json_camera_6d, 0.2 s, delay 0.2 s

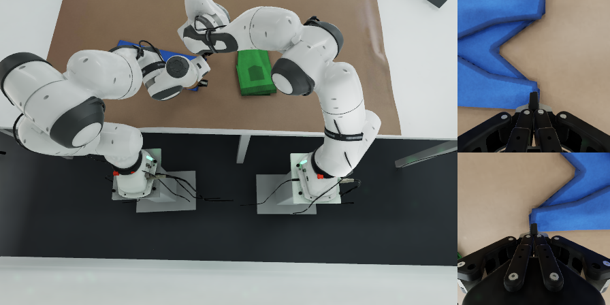R -113 -441 1183, -1 27 96, -97 -23 5, 0. L -147 -303 1141, 4 -11 99, 99 16 -2, 0. Camera 1055, 1 -27 -96
{"right": {"position": [-0.113, -0.441, 1.183], "rotation": [-0.231, 0.935, -0.269, -0.973, -0.225, 0.053], "gripper": 0.000}, "left": {"position": [-0.147, -0.303, 1.141], "rotation": [0.159, -0.981, -0.110, 0.987, 0.162, -0.022], "gripper": 0.000}}

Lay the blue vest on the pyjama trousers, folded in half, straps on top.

{"right": {"position": [-0.112, -0.441, 1.179], "rotation": [-0.231, 0.935, -0.269, -0.973, -0.225, 0.053], "gripper": 0.039}, "left": {"position": [-0.147, -0.302, 1.139], "rotation": [0.155, -0.982, -0.109, 0.987, 0.159, -0.028], "gripper": 0.039}}
